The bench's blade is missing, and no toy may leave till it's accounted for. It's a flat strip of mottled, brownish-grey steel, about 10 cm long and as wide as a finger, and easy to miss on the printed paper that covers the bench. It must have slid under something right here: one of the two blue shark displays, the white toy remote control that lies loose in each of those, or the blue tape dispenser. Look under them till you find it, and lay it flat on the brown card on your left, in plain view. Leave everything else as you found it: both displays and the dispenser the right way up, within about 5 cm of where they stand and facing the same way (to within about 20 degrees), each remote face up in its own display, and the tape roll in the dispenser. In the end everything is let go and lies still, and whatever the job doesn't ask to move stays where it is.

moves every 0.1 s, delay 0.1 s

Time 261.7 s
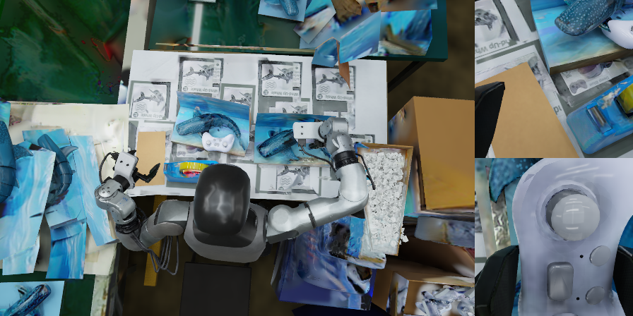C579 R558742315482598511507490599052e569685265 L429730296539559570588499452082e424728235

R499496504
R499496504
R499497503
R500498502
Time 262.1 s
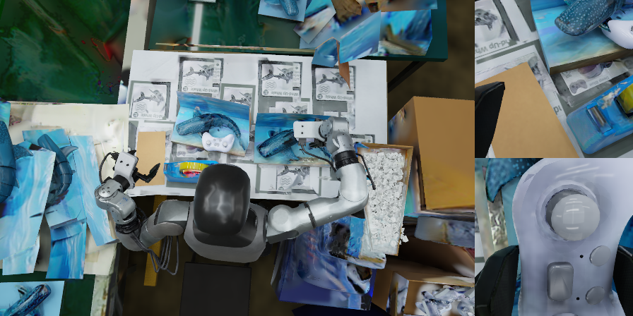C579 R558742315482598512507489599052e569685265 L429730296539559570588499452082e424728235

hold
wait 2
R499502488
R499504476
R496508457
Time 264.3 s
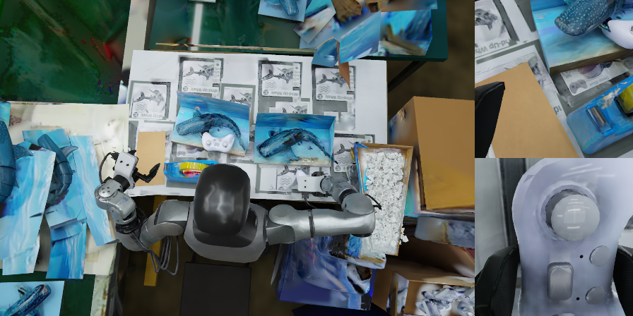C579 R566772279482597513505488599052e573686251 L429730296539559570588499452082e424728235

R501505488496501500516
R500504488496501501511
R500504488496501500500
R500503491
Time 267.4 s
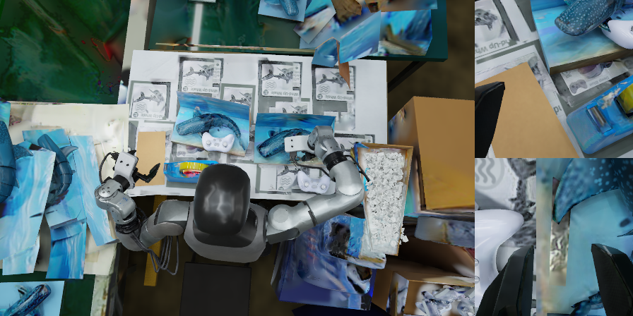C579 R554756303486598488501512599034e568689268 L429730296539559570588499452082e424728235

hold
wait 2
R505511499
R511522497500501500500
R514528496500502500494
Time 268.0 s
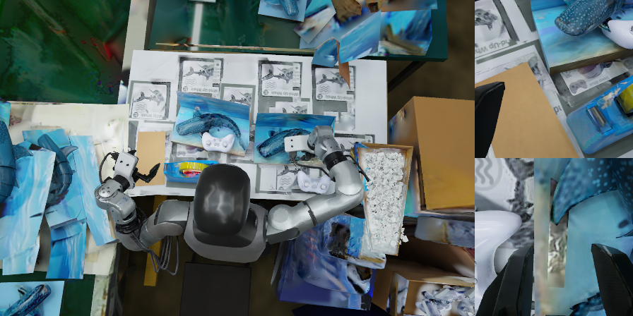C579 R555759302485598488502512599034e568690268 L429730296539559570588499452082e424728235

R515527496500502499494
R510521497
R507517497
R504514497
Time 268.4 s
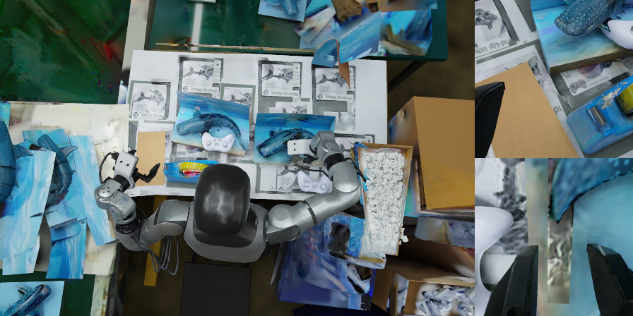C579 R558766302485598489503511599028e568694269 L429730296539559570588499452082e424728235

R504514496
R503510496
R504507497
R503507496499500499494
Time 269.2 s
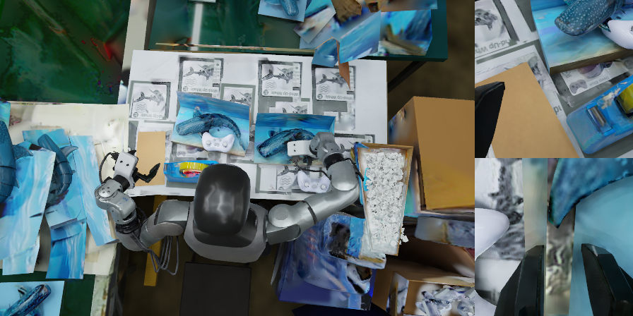C579 R558768301484598488502512599019e568696269 L429730296539559570588499452082e424728235

R503507498500500498491
R503506498500500499492
R503506498501500499492
R502507498501501499495
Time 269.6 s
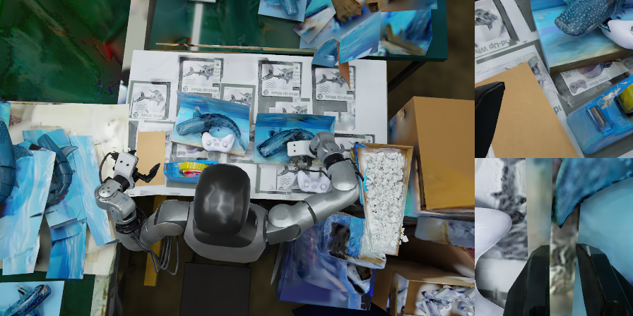C579 R558768301484598488502513599015e568696269 L429730296539559570588499452082e424728235

R502507498501501498504
R503507498
R502506498
R503506498
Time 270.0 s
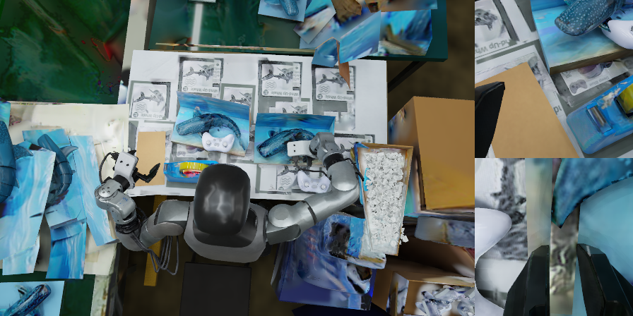C579 R558768301485598488502512599015e568696269 L429730296539559570588499452082e424728235

R502507498
R502507498
R503506498
R503507498
R502507498
R503506498
R503506498
R502507498
R502507498
R503506498
R502505498500499490508
R502504499500498481500
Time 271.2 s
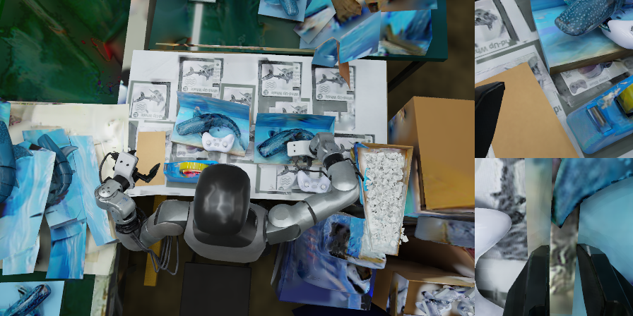C579 R558768301487598488502513599016e567695270 L429730296539559570588499452082e424728235

R504502499500498474500
R503501499500497472500
R503500493500498479500
R504498488501499487500
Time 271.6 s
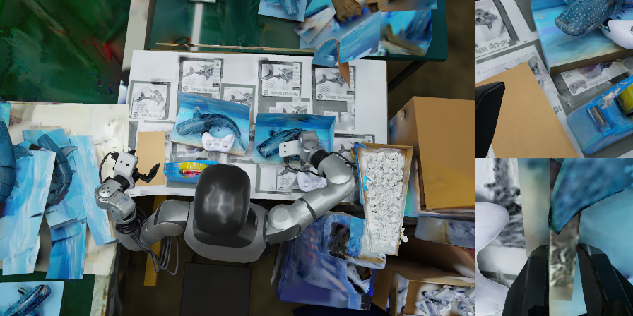C579 R558768302516598488503512599016e565695274 L429730296539559570588499452082e424728235

R503496482500499495500
R503495479
R501487484
R500479488
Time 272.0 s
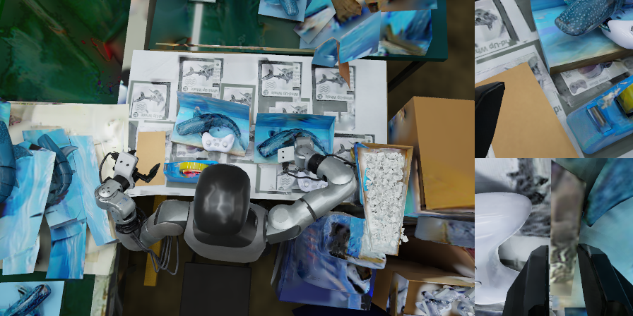C579 R558765296520597489504510599016e565693273 L429730296539559570588499452082e424728235

R500485492
R500495492
R500501494
R501501496
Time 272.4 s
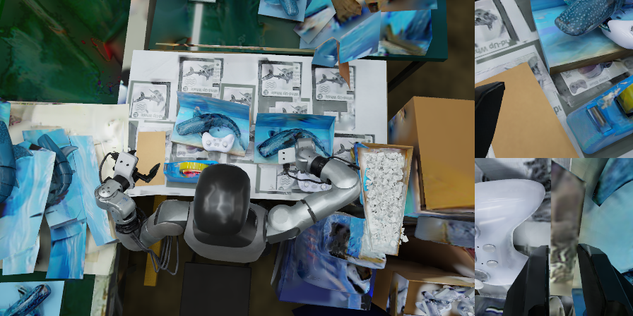C579 R558761295520597490503510599016e567690271 L429730296539559570588499452082e424728235

R501501497
R501501497
R501501497
hold
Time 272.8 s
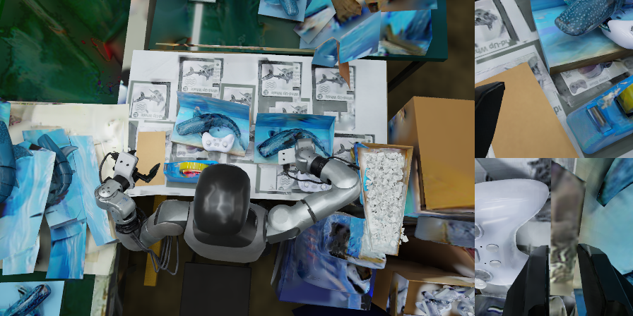C579 R558761295521597489503511599016e567690271 L429730296539559570588499452082e424728235

hold
hold
hold
R489500498500503500500
R478500496501505501500
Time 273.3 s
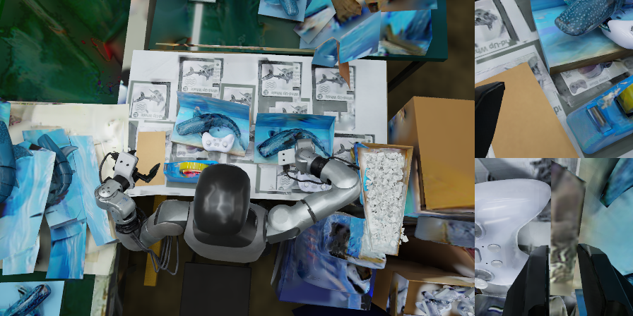C579 R558762294521597489503511599016e566690271 L429730296539559570588499452082e424728235

R462500493503507502500
R454499490504509503500
R451502489504510502500
R454503490504511502500
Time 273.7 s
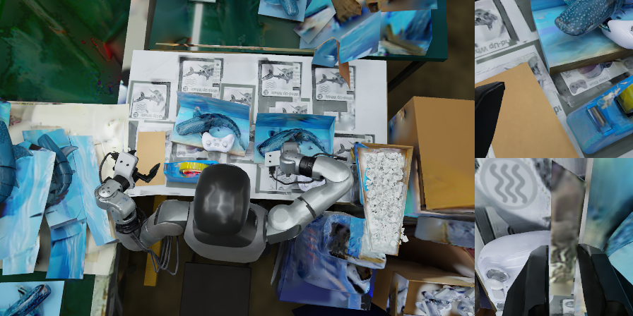C579 R542763291518598490511508599016e560696278 L429730296539559570588499452082e424728235

R457506493504510501500
R460508494503509501500
R460513487499510501500
R459516486499509502500
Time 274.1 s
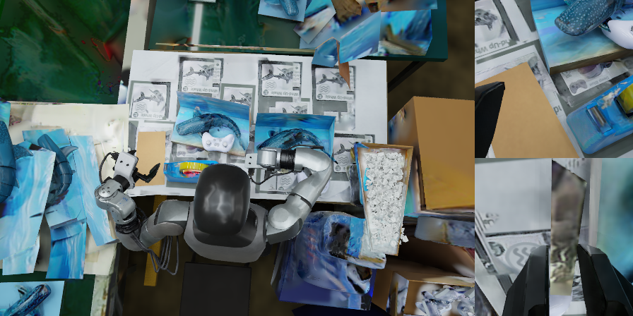C579 R528766291516599496518501598016e551703285 L429730296539559570588499452082e424728235

R465514490499508502500
R471512493500507501500e476503508
R481510496500505501500e483496507
R488511495499504500500
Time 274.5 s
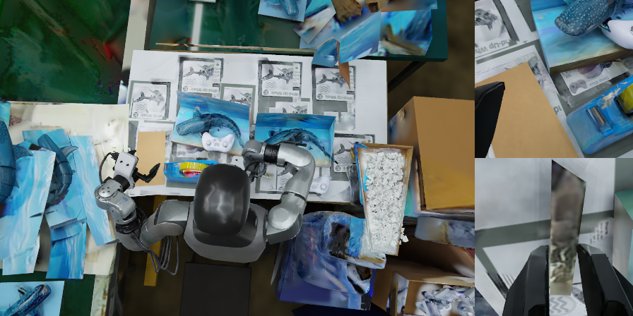C579 R516771288514599496526500597016e541708288 L429730296539559570588499452082e424728235

R494511496
R494511498
R497507499e495497502
R497503500e497495503
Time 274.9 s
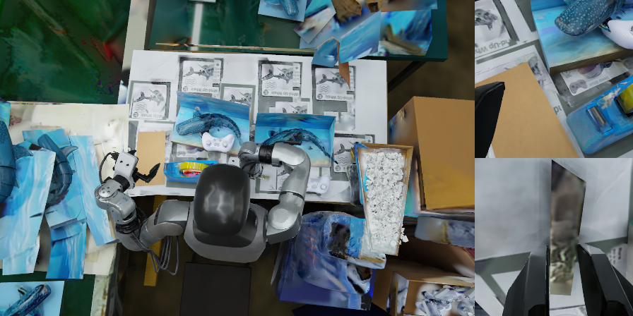C579 R514775288514599495528501596016e538708289 L429730296539559570588499452082e424728235

R498501499500500501517
R498500497499500501517
R497501495498500501510
R497501494
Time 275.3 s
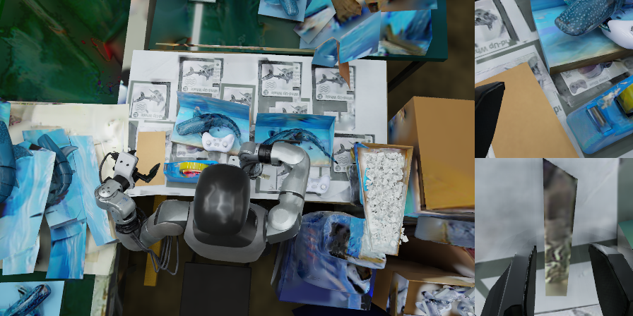C579 R515775289515599497528498596031e538707290 L429730296539559570588499452082e424728235

R497501494
R497501495
R498501496
R498501496
R498500496
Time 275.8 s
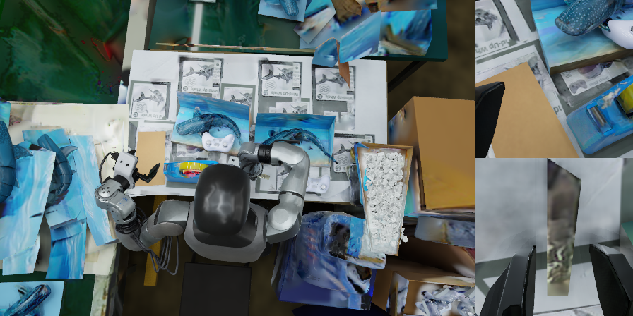C579 R515775289515599497528499596031e538707290 L429730296539559570588499452082e424728235

R498500497
R498500497
R499500497
R499500498
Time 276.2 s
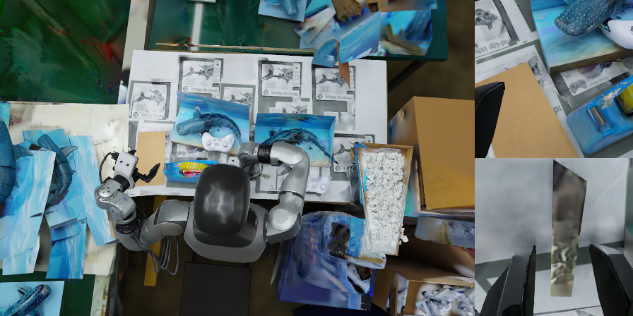C579 R514775288515599496528500596031e538707290 L429730296539559570588499452082e424728235

hold
hold
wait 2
R503489500 L512502503498508503500
R506477500 L523504507496517505500
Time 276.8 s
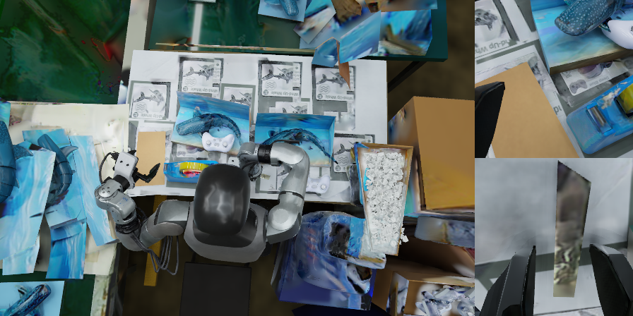C579 R514775287513599494529502596031e540705289 L430730296540560569587499450082e423727236

R517468501502498502505 L534505509495524507500
R525465500504496505505 L538507510494527507500
R538465497506492508511e552460478 L540508509494528508500e482479524
R545466497508489511509e560455460 L540509508493528508500e482475527
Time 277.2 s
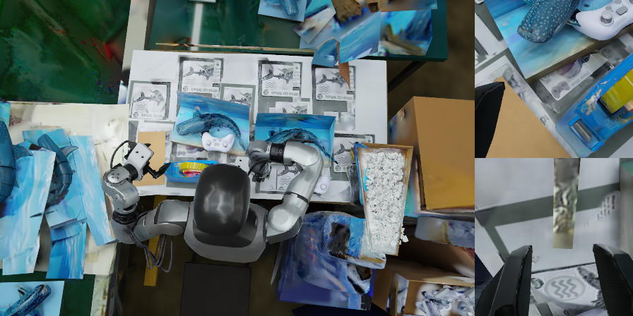C579 R524763285509599494528503596040e551697283 L442732300551569551568504426082e418722243

R550469497509487512512 L541508506493528506500
R549471494509485512509 L540507505493528506500
R549474496509485511511 L540509502493525507500
R551478493508484509508 L541510499493523507500
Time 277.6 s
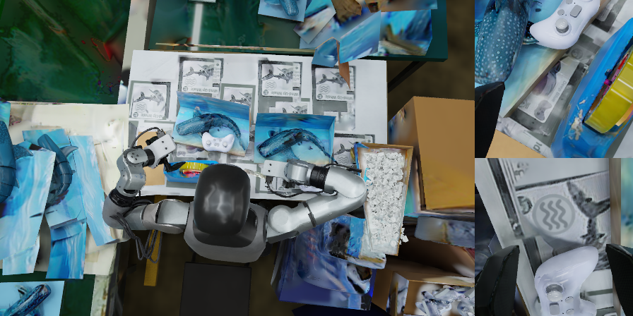C579 R542754283496600503523498597053e568683263 L455733302557576530541505409082e414715254

R553485489506484507510 L549513493493519508500
R557488488505487504507 L555516488493516510500e523492565
R549492489504490503506 L559519480493515512500e532483568
R543493491503493503500 L556524472490515515500
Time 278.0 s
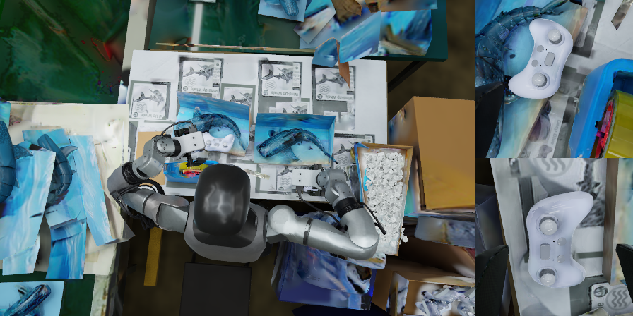C579 R559748278484598509510493599065e569676237 L474733304557580518518509402082e419710275

R527496495502497501500 L555524468489516515500
R517497498 L556522469490516515500
R509499499 L554521477494514514500
R508499500 L553521482496513513500
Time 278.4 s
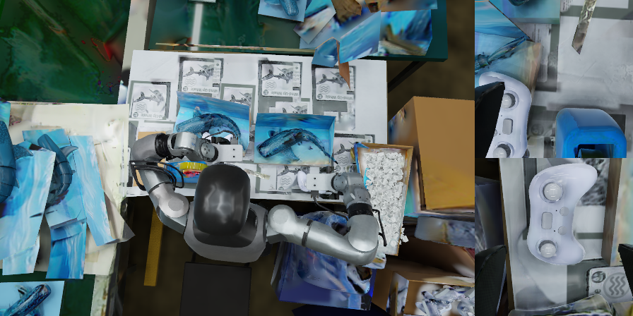C579 R566747277479597510505491599067e568676235 L499740294543590500492503400082e442702296

R508500500500501497500 L544527488499510514484
R508499500501501497500 L536529495503508514484e558489504
R507499500 L527536501505506515471e551492497
R504499501 L524541502506507515478
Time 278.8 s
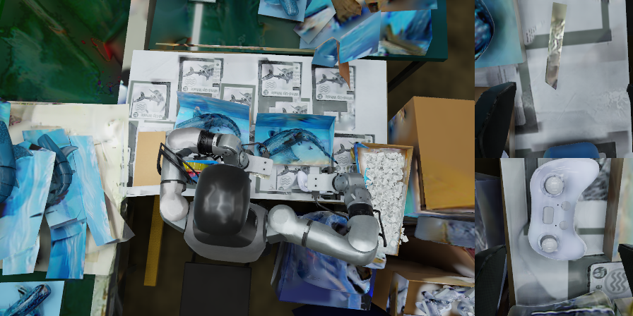C579 R567747276481598510506491599067e568676235 L511749288528596493479499402062e462701300

L520540502506506514475
L517533505507505512485
L510517509506502507492
L506505510504500502500
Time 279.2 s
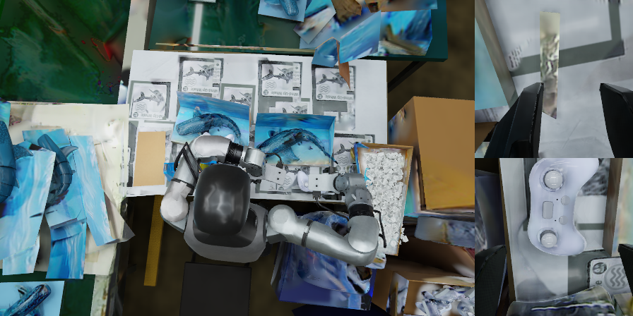C579 R568747277482598510506491599067e568676234 L518763285511599494470498405033e477703296

L503497508
L505496505
L505495505
L504495505503500498500
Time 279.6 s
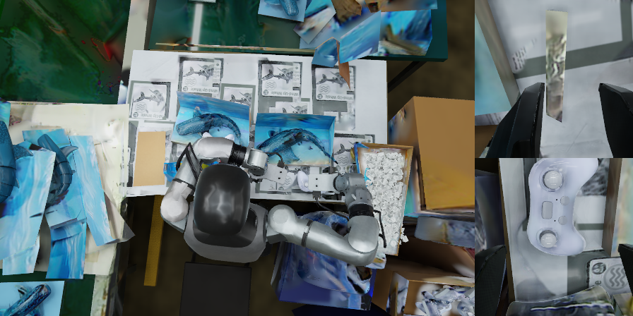C579 R568747277482598510506491599067e568676234 L518765287509599495471498404033e478703296

L503497502
L503498500e501494500
Le502495500
hold
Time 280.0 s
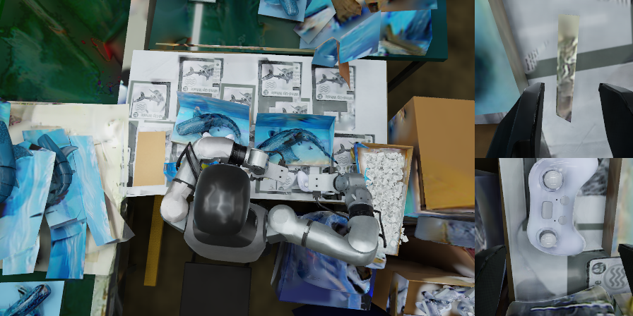C579 R568747277482598510506491599067e568676234 L519764288511599498471501404033e479701296

hold
hold
hold
hold
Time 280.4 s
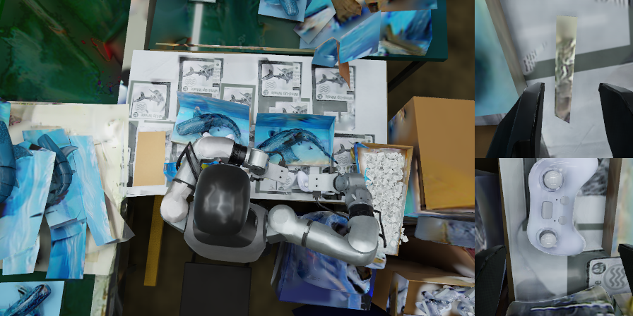C579 R568747277482598510506491599067e568676234 L519764288511599497471500404033e479701296

hold
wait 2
L495511503
L491522504
L489527505
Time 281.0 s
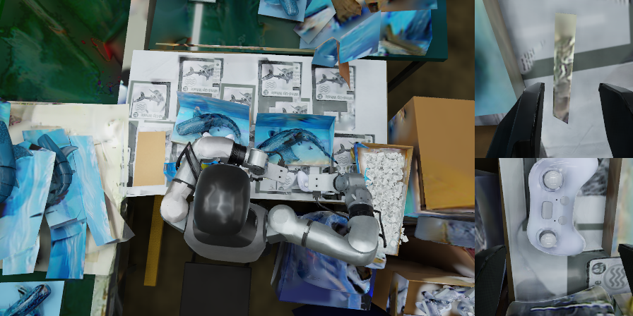C579 R568747277482598510506491599067e568676234 L518766288510599497472500404033e478702296

L491526505501501500500
L494521504
L497516503
L499513503
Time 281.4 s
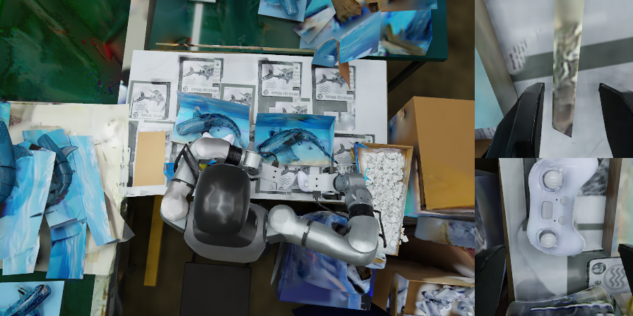C579 R568747277482598510506491599067e568676234 L515774289510599497471500404033e475707296

L500513502
L501509500
L501505500
L500505500500501500494
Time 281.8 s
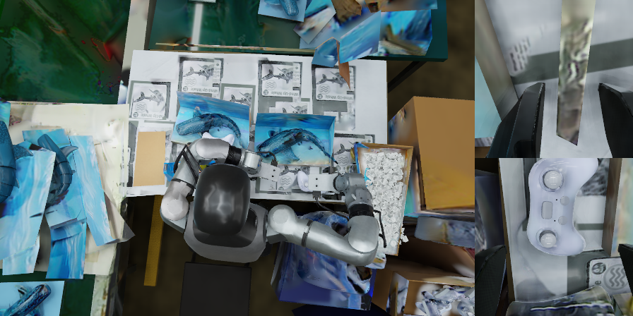C579 R568747277482598510506491599067e568676234 L514777290510599496472499404032e475708296

L501505499500501500494
L501505498500501500488
L500505497500501500488
L500505495499501500488
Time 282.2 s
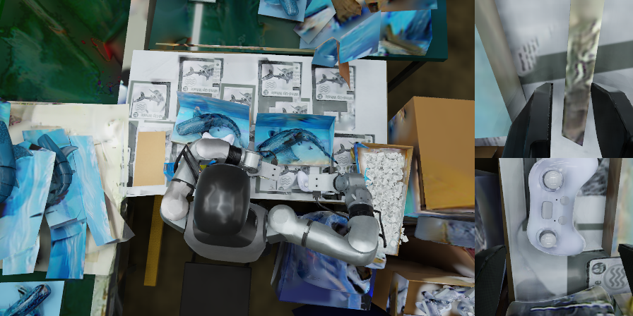C579 R568747277482598510506491599067e568676234 L515777291510599498472501404020e475708296

L498505495499501501490
L498503495499501501491
L498503497499501501495
L498503496499501501495
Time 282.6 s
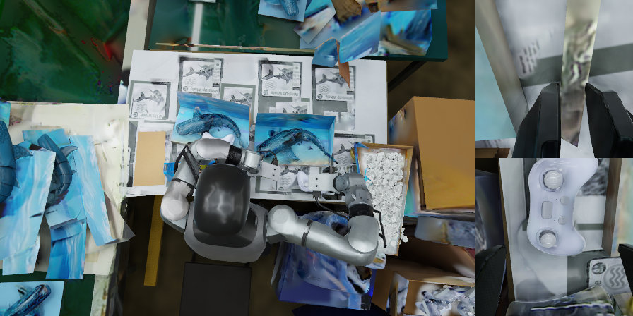C579 R568747277482598510506491599067e568676234 L515777291511599498472501404015e476708296

L498503497499501501495
L498503497500500501504
L498503497
L498503497
L497503497
L498503497
L498503497
L497503497
L497503497
L498503497
L498503497
L497503497
L497503497
L497503497501501509500
L498502497504501517500
L497501498506500525500
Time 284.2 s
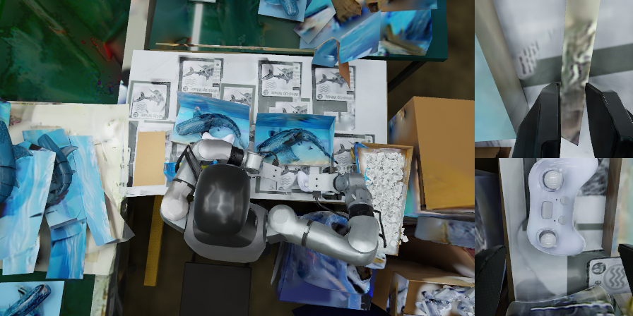C579 R568747277482598510506491599067e568676234 L515777291502600502470502405015e481707292

L497500499506498527500
L494495503507497525500
L492490508507496522500
L492478511505496511500
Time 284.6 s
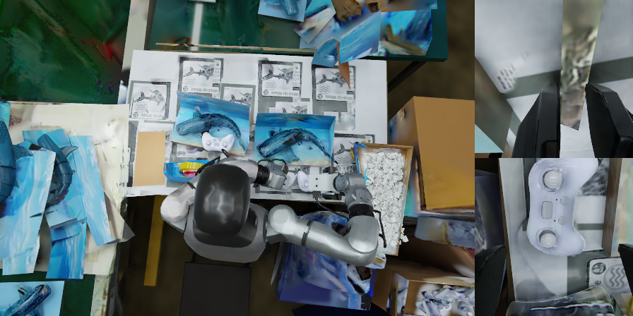C579 R568747277482598510506491599067e568676234 L516776286476597505467497406015e495705281

L493467519506497502500
L490455510499497492500
L493449498494500486500
L493439496492502481500
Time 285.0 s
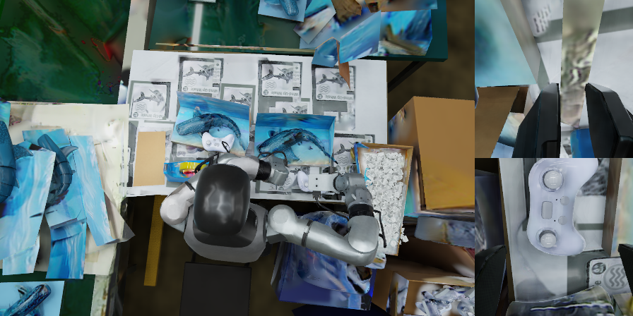C579 R568747277482598510506491599067e568676235 L513764293476597508472501404015e492697284

L495436494492504479500
R499510500498502500500 L481442501494500481500e442463523
R499520500497503500500 L469450506496495483500e436467514
R500533498496506500500 L455470509497489490500
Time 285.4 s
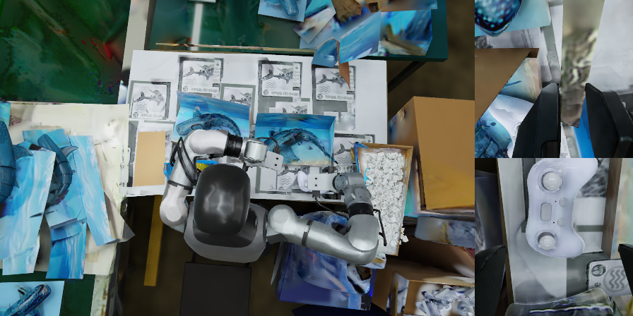C579 R567749277482598509506492600067e569677238 L505741297502600501479501402015e470685297

R501539497495507500500 L449485510498487495500
R501537497496507500500 L443495513499485498500
R501532498497507500500 L440497517500484500500
R501528499498505500500 L440498519500484500500e445499481
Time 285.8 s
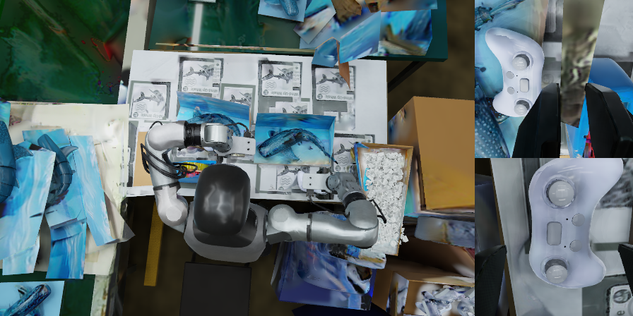C579 R567762277482598505511497599067e572681246 L485738302507600498500498400015e447682296

R500526500499503500500 L441498523502484500500e450496475
R500524500 L440500522503483500500
R500523499 L441502520502484500500
R501514499 L445503516500482502500
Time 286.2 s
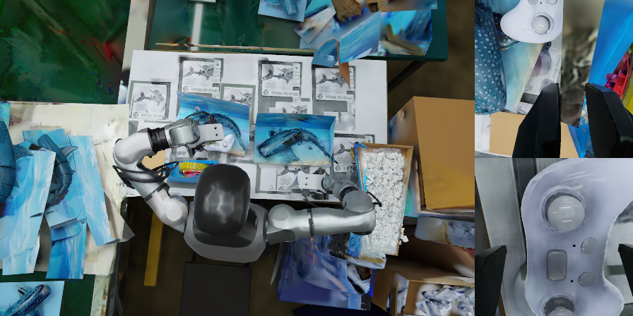C579 R565771277481598504512498599067e572684252 L465738308508600500521498402015e431682289

R503506498 L450505512499481504500
R503501498500502499494 L453505508497477506500
R502500497499502499494 L452506506496474508500
R501500497499501499488 L451508502494472509500
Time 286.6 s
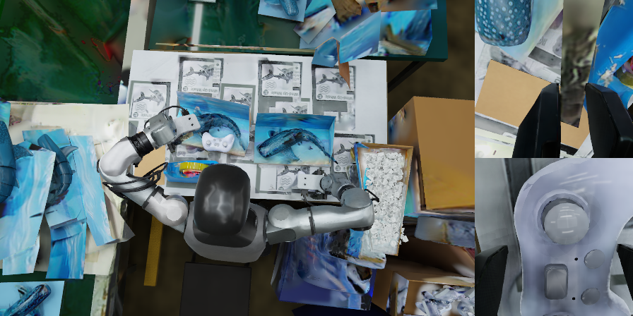C579 R566773278482598505513497599064e572686254 L448740311505600498544497410015e423683282

R500500497499501500488 L449509499493471509500
R501500498500501500488 L451510498494471509500
R501500499500501500488 L452512498494471509500
R500500499500500500488 L457517496494473508500
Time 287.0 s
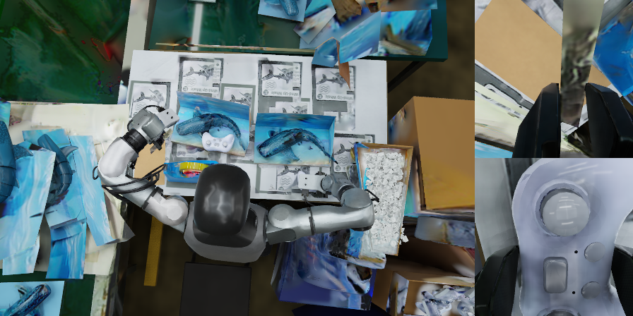C579 R566773277483598505514497599052e572686254 L432744310497599490571495430015e422684281

R500500499500500500494 L461521496495475508500
R500500500500500500494 L470533493496481507500
R500500500500500500494 L479542492498485504500
R500500500500500500504 L487540495500489502500
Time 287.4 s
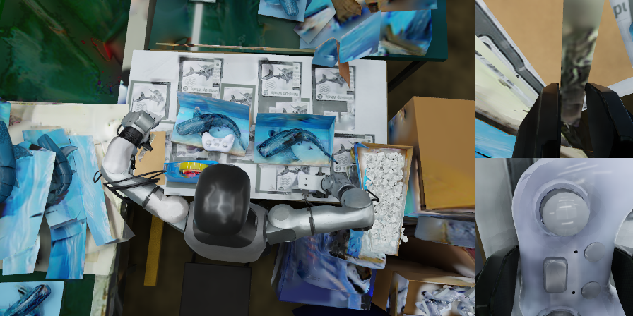C579 R567773277483598505514497599052e572686254 L417757305490597478589498454015e422691282

L493534499502491501500
L497518502502495501500
L499506503502497500500
L499499504
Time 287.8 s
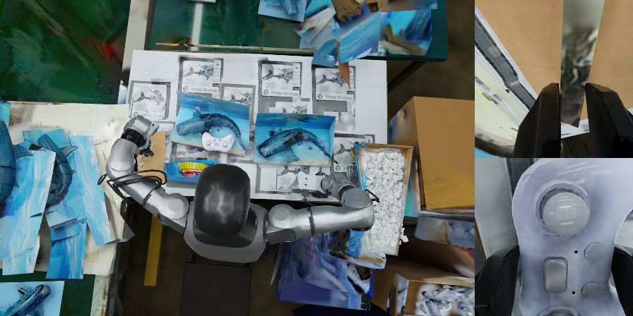C579 R567773277483598505514497599052e572686254 L416766304491597477591499460015e422696283

L499499502
hold
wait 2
R498490501 L500510501
R497480501 L500520501
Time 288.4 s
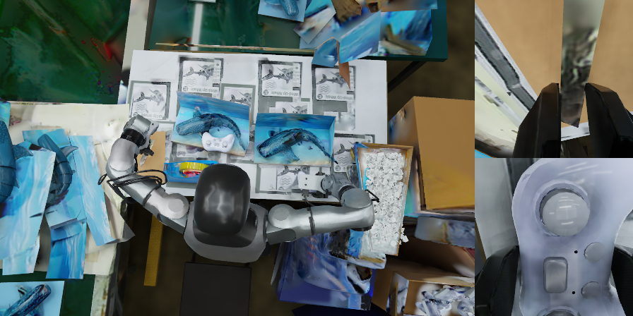C579 R567772277483598505515497599052e572685253 L416766305491597478592500460015e422697284

R490471505499497500500 L500523501
R483469509498494501500 L500519502
R477466518497491501500 L499514502
R475463525497490500500 L499513501
